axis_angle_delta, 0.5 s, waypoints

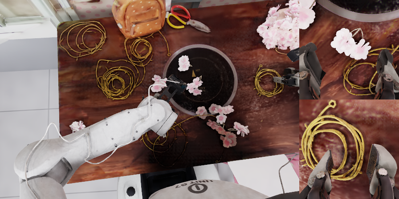R 395 -501 27, 39 33 -86, 25 -94 -25, 54. L 342 -9 61, 21 -21 -96, -73 -68 -1, 84. Camera 227 73 930, 18 -3 -98, -16 -99 0

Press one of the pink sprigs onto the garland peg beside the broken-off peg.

right position: 0.0 0.0 2.3; rotation: 0.64 0.59 -0.49 0.1; gripper: 5.5
left position: -0.5 0.1 -3.6; rotation: 0.53 0.79 -0.30 1.3; gripper: 8.5
